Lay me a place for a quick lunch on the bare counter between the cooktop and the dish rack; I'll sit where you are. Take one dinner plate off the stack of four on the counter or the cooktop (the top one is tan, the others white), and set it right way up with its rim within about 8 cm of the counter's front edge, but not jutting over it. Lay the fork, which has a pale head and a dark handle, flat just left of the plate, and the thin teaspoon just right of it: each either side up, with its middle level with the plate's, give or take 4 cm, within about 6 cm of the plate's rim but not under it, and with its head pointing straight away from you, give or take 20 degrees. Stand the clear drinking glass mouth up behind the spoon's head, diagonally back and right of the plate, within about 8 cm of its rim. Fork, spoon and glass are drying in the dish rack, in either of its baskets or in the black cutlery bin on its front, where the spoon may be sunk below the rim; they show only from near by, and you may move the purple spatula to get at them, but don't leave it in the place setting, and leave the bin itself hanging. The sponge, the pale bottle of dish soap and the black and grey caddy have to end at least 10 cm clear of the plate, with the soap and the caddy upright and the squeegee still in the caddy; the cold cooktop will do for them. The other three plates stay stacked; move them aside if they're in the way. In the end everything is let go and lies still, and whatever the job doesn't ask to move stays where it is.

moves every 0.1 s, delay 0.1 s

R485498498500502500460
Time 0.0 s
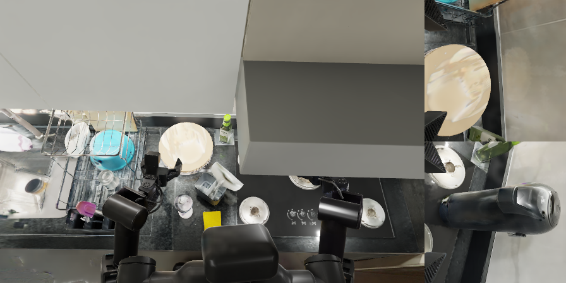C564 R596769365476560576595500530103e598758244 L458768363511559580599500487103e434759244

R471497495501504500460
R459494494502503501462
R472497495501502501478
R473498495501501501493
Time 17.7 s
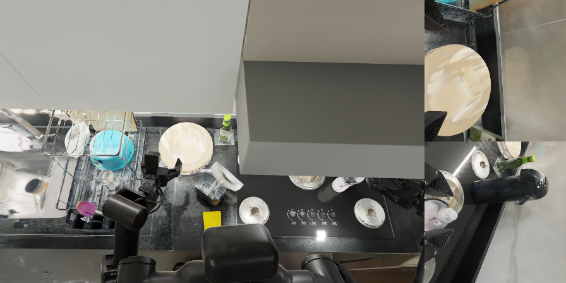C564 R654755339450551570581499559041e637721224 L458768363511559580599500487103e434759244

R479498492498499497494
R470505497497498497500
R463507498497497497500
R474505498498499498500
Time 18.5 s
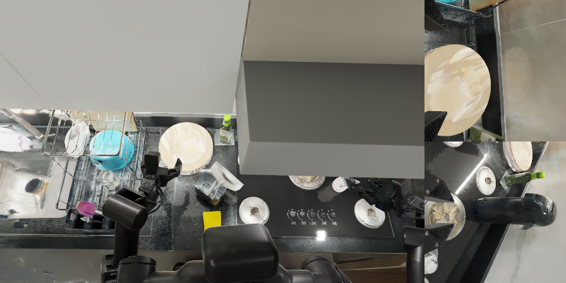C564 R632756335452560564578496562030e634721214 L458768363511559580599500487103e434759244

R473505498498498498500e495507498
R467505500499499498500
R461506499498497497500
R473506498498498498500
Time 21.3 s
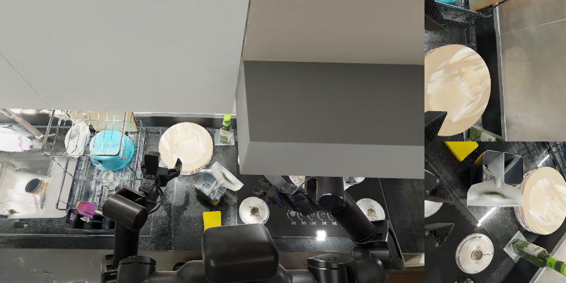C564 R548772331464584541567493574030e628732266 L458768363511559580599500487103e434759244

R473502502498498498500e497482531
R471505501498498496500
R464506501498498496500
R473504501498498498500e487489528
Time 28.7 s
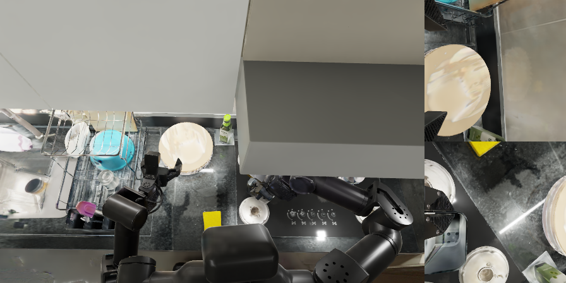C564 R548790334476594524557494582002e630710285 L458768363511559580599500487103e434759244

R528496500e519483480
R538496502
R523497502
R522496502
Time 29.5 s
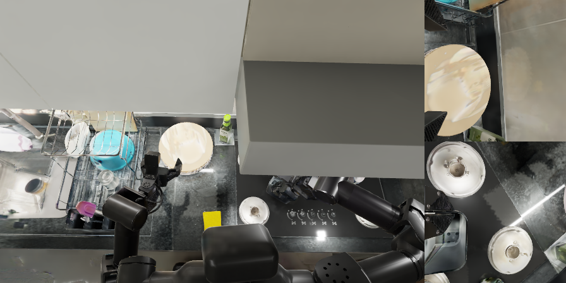C564 R571789334476594524557494582002e641700271 L458768363511559580599500487103e434759244

R510508501
R509511499
R506507500
R503506500
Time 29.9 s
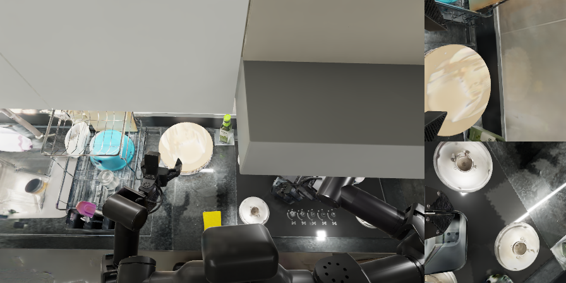C564 R575792334476594524557494582002e643699267 L458768363511559580599500487103e434759244

R500506501
R500507500
R499507501
R499507502
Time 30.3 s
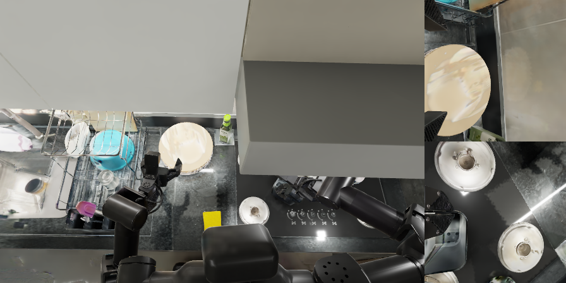C564 R576795334476594524557494582002e643700267 L458768363511559580599500487103e434759244

R499507501
R499503501
hold
hold
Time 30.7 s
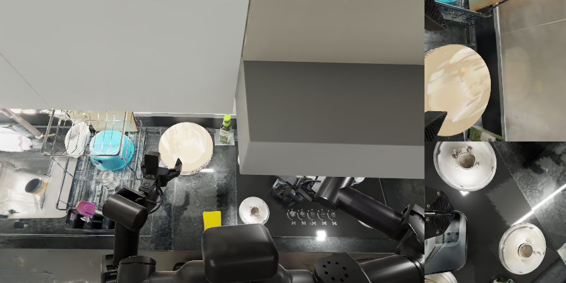C564 R576797334476594524557494582002e642701267 L458768363511559580599500487103e434759244

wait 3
R499500501501500500525
R499500501501500500525
R499500500500499500520
R500500500500499500508
hold
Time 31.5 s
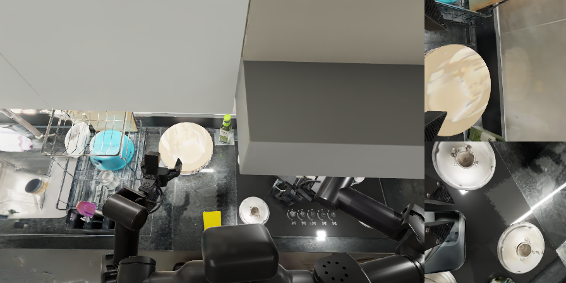C564 R575797334476594525557493582025e642701267 L458768363511559580599500487103e434759244

hold
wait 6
R506478494
R511456488
R504453485501504499540
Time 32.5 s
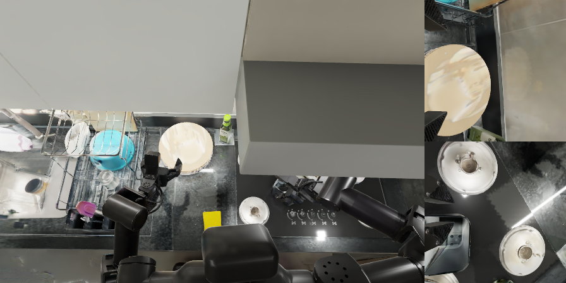C564 R577792331475594523557495582026e643698265 L458768363511559580599500487103e434759244

R492462478500507499540
R481483477500507499540
R477499481500508499540
R473509478498508500537
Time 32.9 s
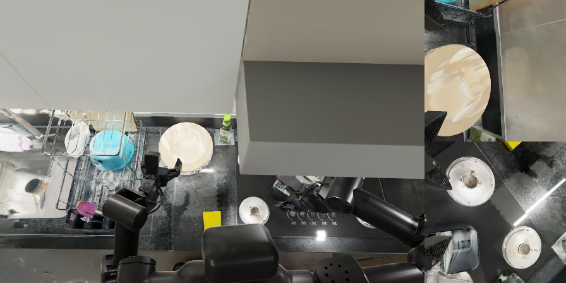C564 R573780322479594526565494575071e645694262 L458768363511559580599500487103e434759244

R483508484498505500525
R482508483498505500512
R477508480498507500500
R472511472497507500500
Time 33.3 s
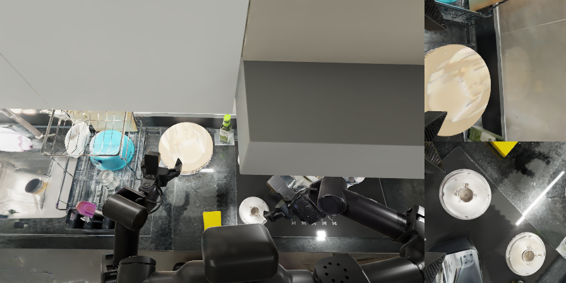C564 R564783316482595527573495568103e643698266 L458768363511559580599500487103e434759244

R482508482498505500500
R481508482497505501500
R476509482498508500500
R469511474496508500500e485532512
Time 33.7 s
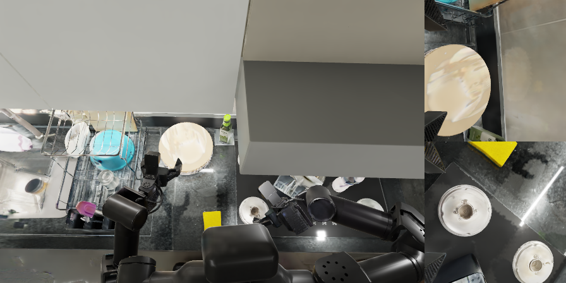C564 R556786309485595527580496560103e640704270 L458768363511559580599500487103e434759244

R480508481497504500500e490523507
R477508486497505501500
R472510488498510500500
R465513482496510501500
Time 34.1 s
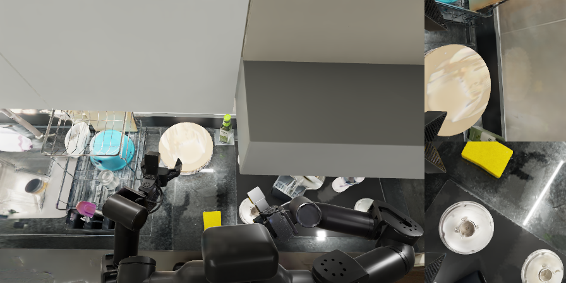C564 R546788303488596526586497551103e635714274 L458768363511559580599500487103e434759244

R478509486496505501500
R478509491497506500500
R472510496498510499500
R463513490496510500500e465526520
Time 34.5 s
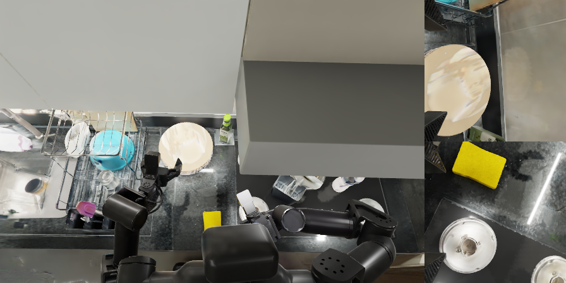C564 R536792300491597524592498540103e626724279 L458768363511559580599500487103e434759244

R477509493497506500500e478509517
R478507499498506500500
R472509504498510500500
R468510502498509499500e461492539
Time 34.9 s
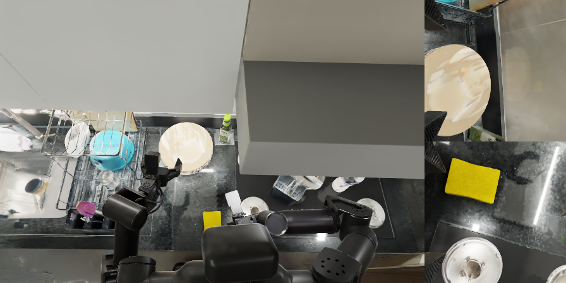C564 R524796298494598520596501527103e615730287 L458768363511559580599500487103e434759244

R479507502499505498500e471491529
R483505504500504499500
R483506502499506500500
R484506500499505499500e478497514
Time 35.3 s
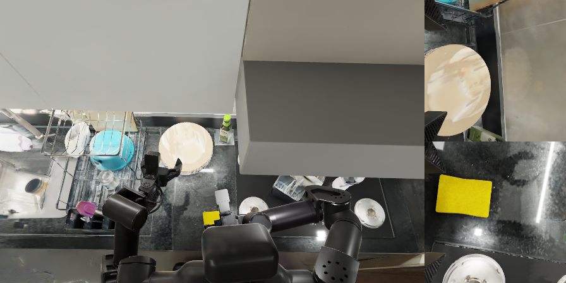C564 R515799299496598519598501517103e604728297 L458768363511559580599500487103e434759244

R488505500499504499500e480493515
R490503503
R492503502500502499500
R492503501500503500500
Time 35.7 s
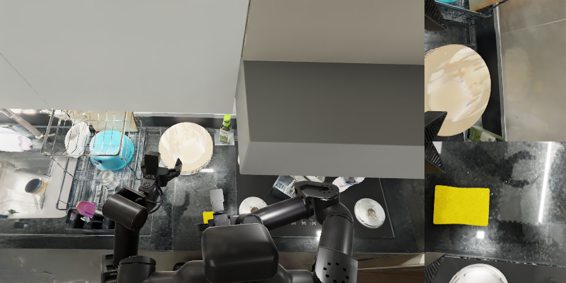C564 R510800299498598518599500512103e596727302 L458768363511559580599500487103e434759244

R492503499499503500500e486489512
R493503499e485484516
R494501505501501499500
R497501503
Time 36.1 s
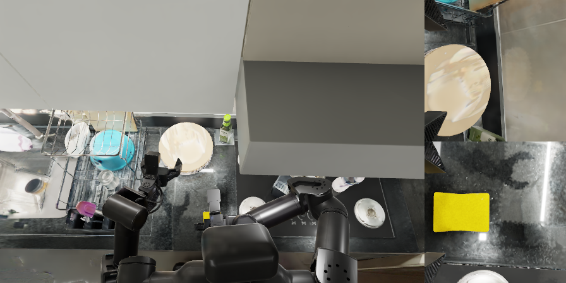C564 R507801299498599517600500508103e592725305 L458768363511559580599500487103e434759244

Re494492506
Re495492506
hold
hold
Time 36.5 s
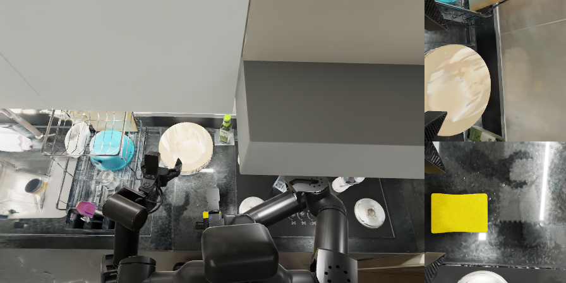C564 R507802300499599517600500507103e590723307 L458768363511559580599500487103e434759244

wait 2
R499513501
R500526503
R503532503
R502527502e493501501
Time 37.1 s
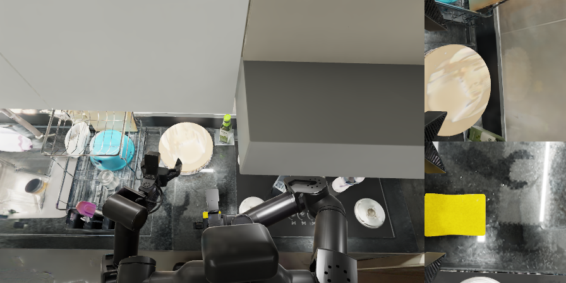C564 R506808301498598517600500508103e589724306 L458768363511559580599500487103e434759244

R501521501e492498503
R502511503
R502509504
R501510504
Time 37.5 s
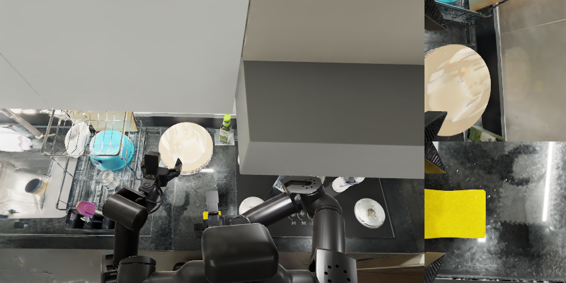C564 R506815301499599517600500508103e587725306 L458768363511559580599500487103e434759244

R502511502
R501510500
R501509500e495498502
R501509500e495498502
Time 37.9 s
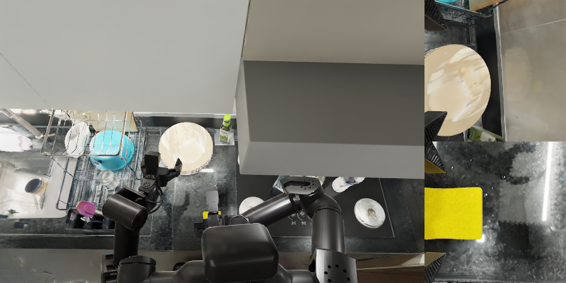C564 R506819302499599517600500508103e586725306 L458768363511559580599500487103e434759244

R502508503
R501506503
R501503502500501500494
R500502500500500500494
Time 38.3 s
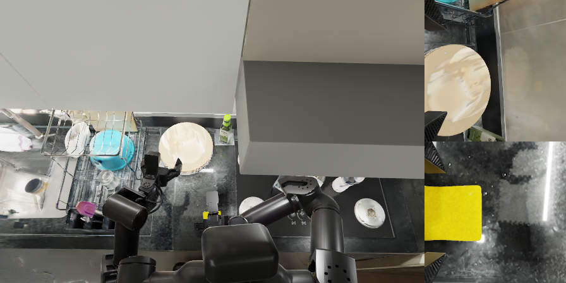C564 R506821302499599517600500508102e585725307 L458768363511559580599500487103e434759244

R501501500500500500487
R501501500500500500487
R501501500500500500487
R501501500500500500487
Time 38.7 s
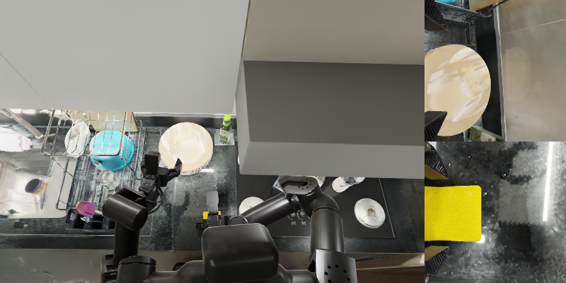C564 R506821302499599517600500508089e585725306 L458768363511559580599500487103e434759244

R501501500500500500487
R500500500500500500487
R500500500500500500487
R500500500500500500487
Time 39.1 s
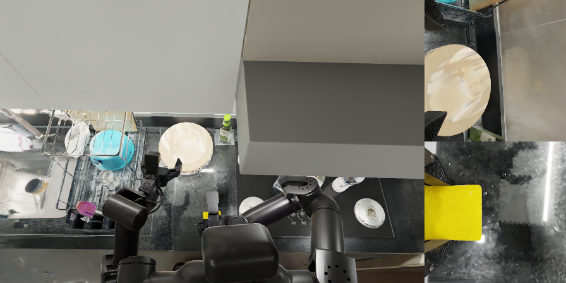C564 R506821302499599517600500508074e585725306 L458768363511559580599500487103e434759244

R500500500500500500487
R500500500500500500487
R500500501500500500487
R500500501500500500494
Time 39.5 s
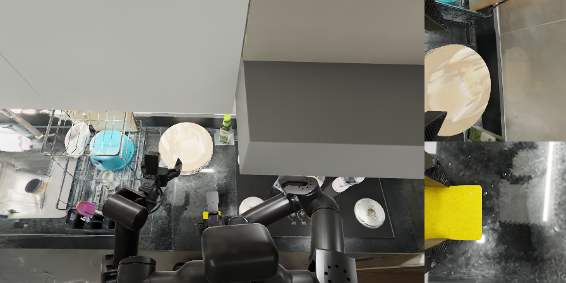C564 R506821302499599517600500508069e585725306 L458768363511559580599500487103e434759244

R500500500500500500494
R500500500500500500494
R500500501500500500504
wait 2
R500486500
R500472500
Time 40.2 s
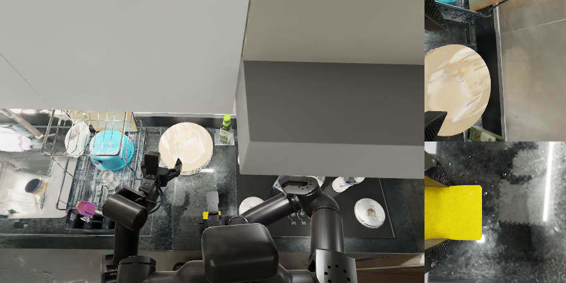C564 R507821302499599517600500508069e586724307 L458768363511559580599500487103e434759244

R511465504
R525467506
R534477505
R534484504
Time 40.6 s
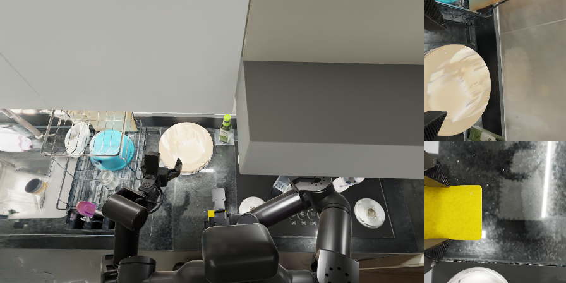C564 R514809302499599516600500508069e594718307 L458768363511559580599500487103e434759244

R535489503e532477496
R523493503e518481500
R524493504
R530491503
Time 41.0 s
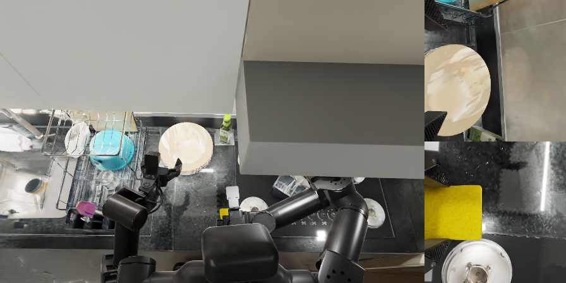C564 R525806303498599516600500508069e606711306 L458768363511559580599500487103e434759244

R537491503
R523494503
R523496503
R530497503
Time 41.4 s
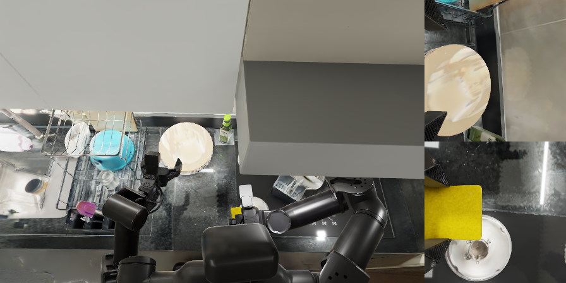C564 R537803303499599516600500508069e617705300 L458768363511559580599500487103e434759244

R538497504
R524497503
R523500503
R530502502
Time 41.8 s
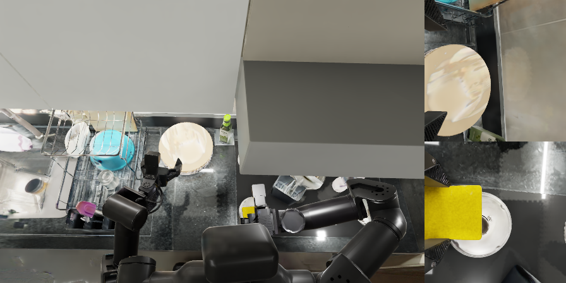C564 R548803304498599517600500508069e627700292 L458768363511559580599500487103e434759244

R538503503
R524501504
R524503504
R530506504e518498470
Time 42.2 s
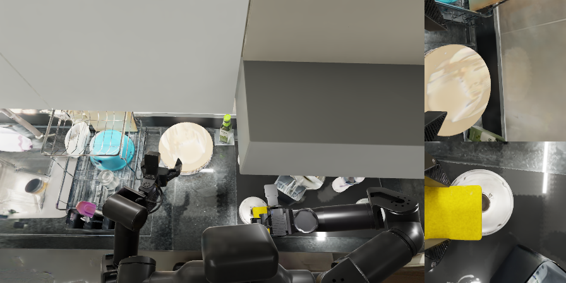C564 R560804304498599516600500508069e635697283 L458768363511559580599500487103e434759244

R538508504e519498464
R524505503
R523506503
R528508503
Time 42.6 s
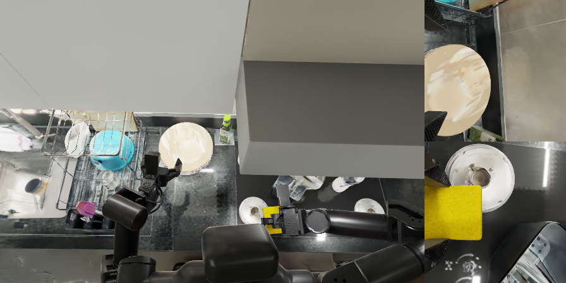C564 R571807305498599517600500508069e641696272 L458768363511559580599500487103e434759244

R532509503
R523506503
R512510503
R505513503
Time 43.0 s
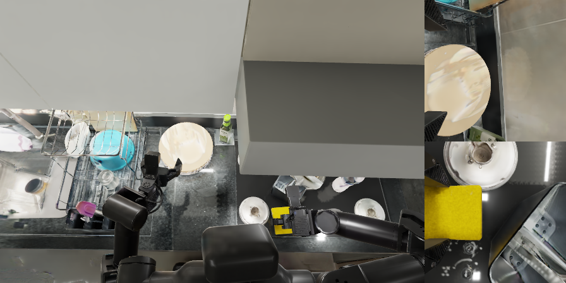C564 R581811305498599517600500508069e644695265 L458768363511559580599500487103e434759244

R502514500
R501508499
R501506499
R500507500
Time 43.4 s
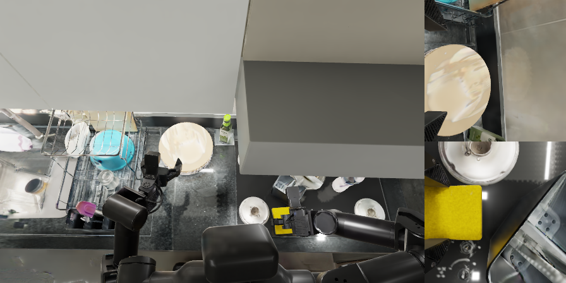C564 R582815306499599517600500508069e643696267 L458768363511559580599500487103e434759244

R500508500
R500508500
R500508500
R500508500
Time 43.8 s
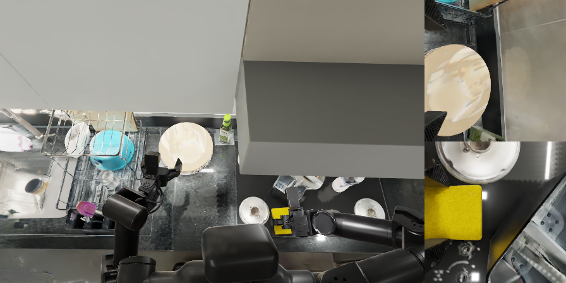C564 R582818306499599517600500508069e643697269 L458768363511559580599500487103e434759244

R500505500
hold
hold
hold
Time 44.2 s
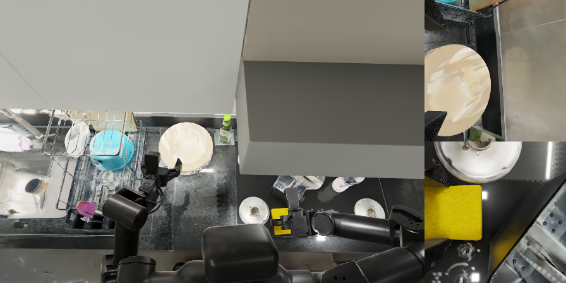C564 R582819306499599517600500508069e642698270 L458768363511559580599500487103e434759244

hold
R500500500500500500525
R500500500500500500525
R500500500500500500519
R500500500500500500508
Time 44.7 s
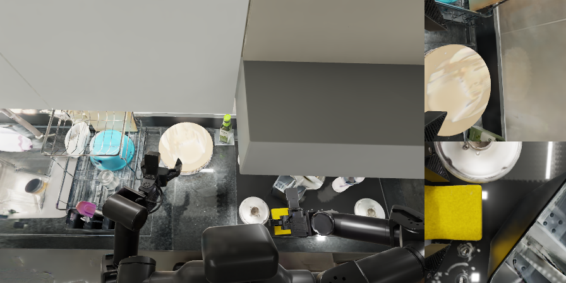C564 R582819306499599517600500508089e642698270 L458768363511559580599500487103e434759244

hold
hold
hold
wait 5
R500485498 L500503499502503504460
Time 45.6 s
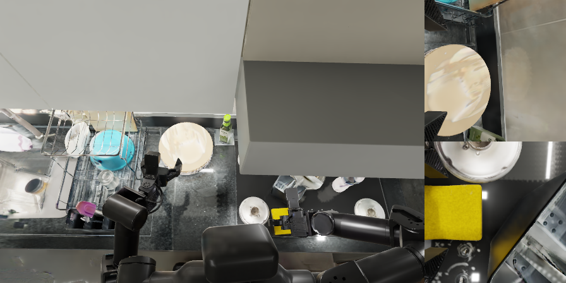C564 R582819306499599517600500508094e642697269 L458768363511559580599500487103e433759244

R500470495 L500507499504506508460
R499462498 L501512495503508510460
R499474502 L502511495501505507460
R495474506504497499494 L501511495502505508460
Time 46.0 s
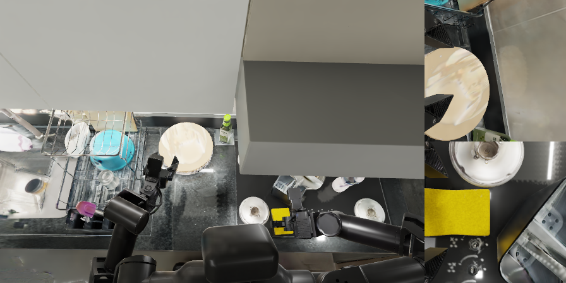C564 R582810303499599516600500508094e645695262 L458770363511555583597511480061e424755239

R493467506506494498494 L501511497504508510460e469480490
R491469507506494500487 L501515494502508510473e470481492
R489480514508490499487 L500517494503508512487
R485486519511486497487 L501516495505510514495
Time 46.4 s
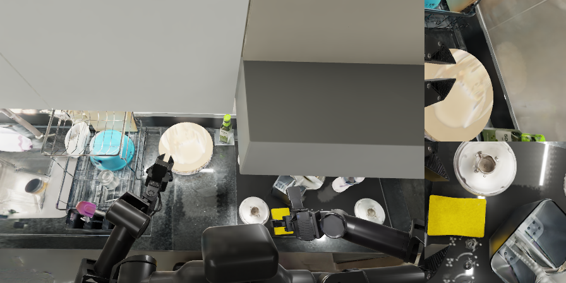C564 R580800304499597522599497516084e646693257 L458772363512551585593525473019e415748236

R481491519511485497487 L501520493504512516500
R481495518511485497487 L501520493504512516500
R481498517510484497487 L501519493505511515500
R481499514509484497487 L501519493505511515500
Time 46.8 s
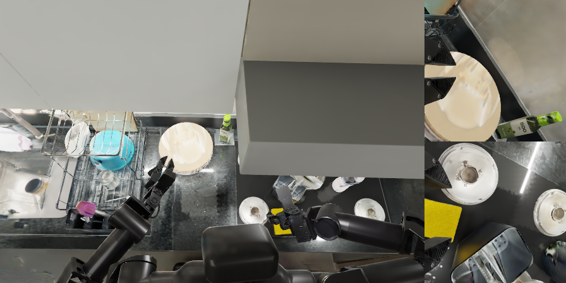C564 R573796313497592539593488536067e645693264 L459777362515545588580547462016e405740235

R482499515510485497487e495507514 L501520493505511516500
R482499515510485497487e495508513 L501519494505511515500
R482499515509485497487 L501517496505511515500
R483499516510485496487 L499516497505511515500
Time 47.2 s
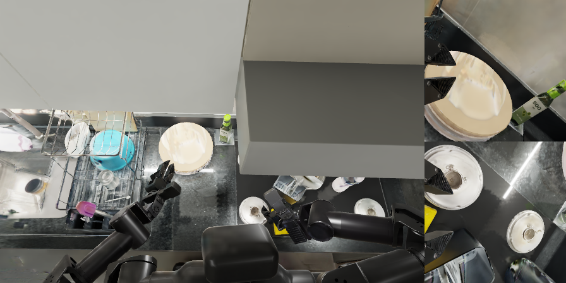C564 R566795320491586551582477553051e642695270 L460783360519541589561566456016e399733237

R483499518510485496487 L500515497506511515500
R483500515509485497487 L500515497506511515500
R483499516510485497487 L500516496506511515500
R484500515510485496487 L499515497506511515500
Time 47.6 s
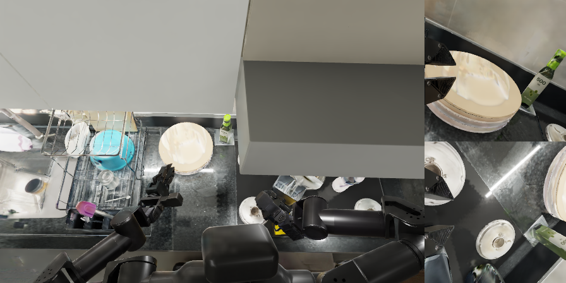C564 R558794328482577561567464565034e639696276 L461789359525537589537581455016e396729239

R484500516510485496487 L499515497506510515500
R484500516510485496487e495506507 L499514498506510515500
R484500516510486496492e495507506 L500515497506511515500
R484500517510486497500 L499514498506511515500
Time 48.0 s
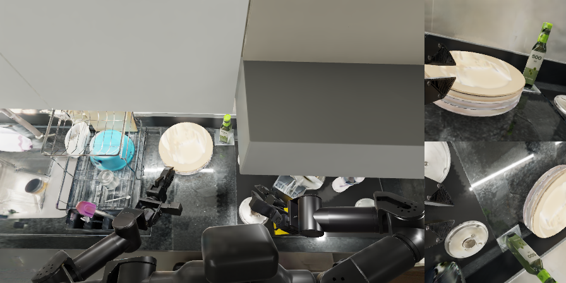C564 R551793336471568567549450572019e637698281 L461794358531535588511591460016e395728242

R484499517510485497500 L499515498506510515500
R485500517510486496500 L500514498506510514500
R484498519510486496500 L500509498503506508500
R484498519510485497500 L499503500
